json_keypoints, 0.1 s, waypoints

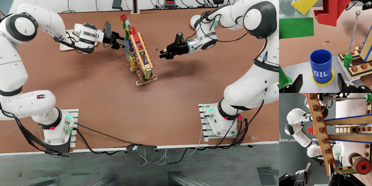R 352 -156 207, -26 96 0, -4 -1 -100, 41. L 569 96 81, 4 -87 -49, -100 -4 -1, 73. Camera -257 11 1030, 39 -1 -92, -5 -100 -1
{"right": {"points": [384.0, -271.8, 206.5, 353.5, -155.8, 237.5, 351.3, -156.2, 176.7]}, "left": {"points": [563.7, 200.9, 140.3, 522.7, 94.4, 80.9, 615.1, 98.5, 82.0]}}

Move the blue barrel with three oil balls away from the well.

{"right": {"points": [381.6, -277.5, 211.7, 347.7, -162.2, 241.0, 345.5, -163.2, 181.3]}, "left": {"points": [564.4, 200.7, 140.5, 522.5, 94.9, 80.5, 615.5, 98.3, 81.5]}}
